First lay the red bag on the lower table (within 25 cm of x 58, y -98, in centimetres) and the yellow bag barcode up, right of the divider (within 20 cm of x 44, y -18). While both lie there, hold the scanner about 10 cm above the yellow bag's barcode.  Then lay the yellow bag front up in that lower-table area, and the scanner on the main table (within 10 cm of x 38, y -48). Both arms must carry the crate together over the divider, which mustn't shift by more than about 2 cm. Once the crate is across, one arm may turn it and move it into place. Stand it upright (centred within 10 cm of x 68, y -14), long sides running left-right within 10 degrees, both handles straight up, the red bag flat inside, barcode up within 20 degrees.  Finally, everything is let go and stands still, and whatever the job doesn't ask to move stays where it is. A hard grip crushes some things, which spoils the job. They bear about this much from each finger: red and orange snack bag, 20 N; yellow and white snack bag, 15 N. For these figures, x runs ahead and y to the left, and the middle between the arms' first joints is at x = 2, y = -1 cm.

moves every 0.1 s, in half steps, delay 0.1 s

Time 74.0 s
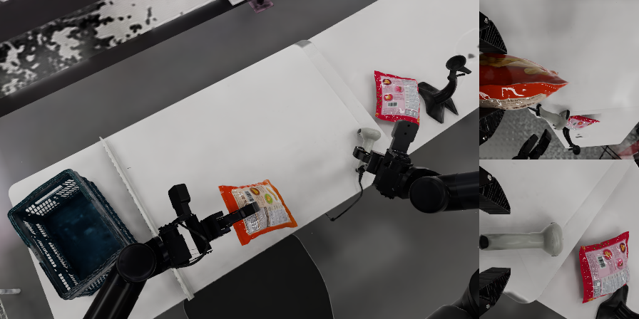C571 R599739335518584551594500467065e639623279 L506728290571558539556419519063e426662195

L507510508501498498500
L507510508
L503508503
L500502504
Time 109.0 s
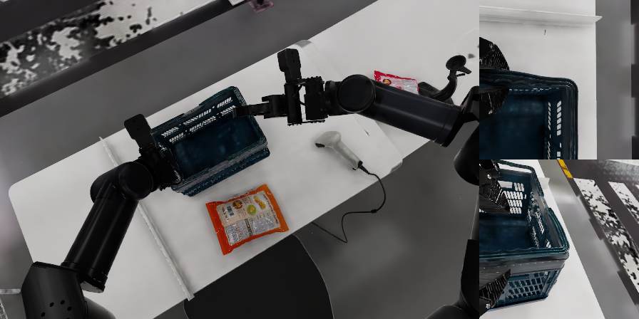C571 R498711357438574525577553534068e607639300 L440733326482592534588500547019e436640230

R405450449499488493509 L545496512503506493481
R403456443496488494505 L551494514504508491479
R403466437494486493500 L558492517504508491478
R405472433494484493500 L565490520505508489476
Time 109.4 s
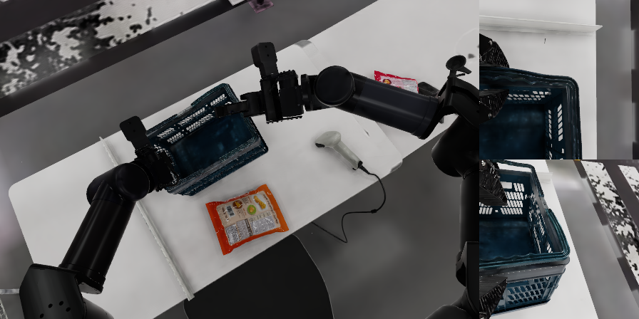C571 R490706355447581526583543536082e598639303 L436734325479592532587502549025e436640229

R410478431494486499500 L571490523506510487475
R414482428492486507494 L576488525507510485474
R418488424490486508492 L584484529507510485473
R420492420490486508490 L587484530507512485472
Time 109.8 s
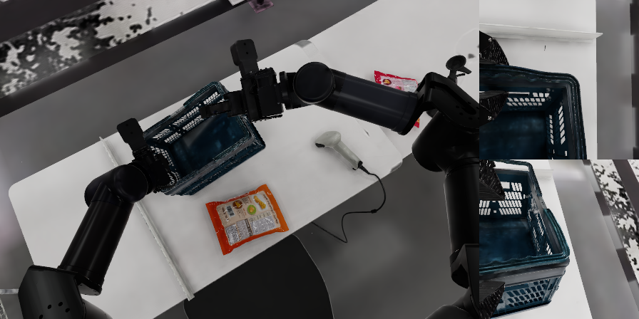C571 R482703354454584528586535537092e589638306 L433735323477592531586505550029e436640229

R430492422489486510488 L589484531507512484471
R438494424487484510486 L593482533507512484490
R458488433487484510486 L595482534507512484490
R478478442489484510486 L595482534507512484490
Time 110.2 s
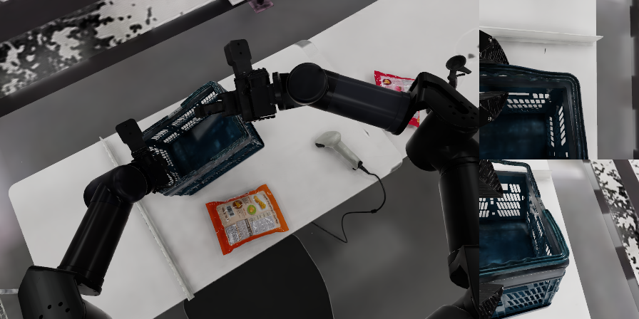C571 R480703354455585528587534537095e587638306 L432735323476592530586506550031e436640229

R483460449489484510490 L596480534508512482490
R483442460491488509490 L591482532507512484490
R484434473493490510490 L581480530507512485490
R489436484495492511488 L572478530508510488469
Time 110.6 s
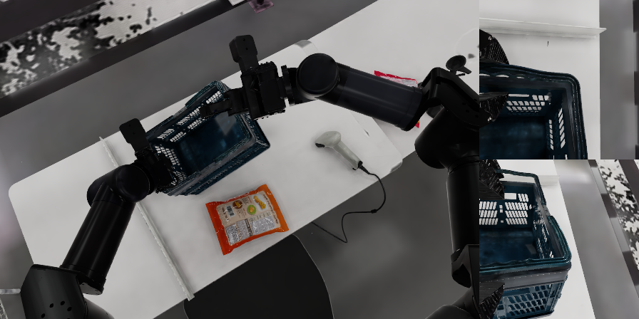C571 R483699351454585524585536538092e590636306 L435735323479593531587504549032e436641229

R499448497496494509481 L561478530507508490467
R507454508497494507483 L551478527506506492467
R531468534501498503478 L520486513503504497474
R540474547502502501486 L471506491498496504488
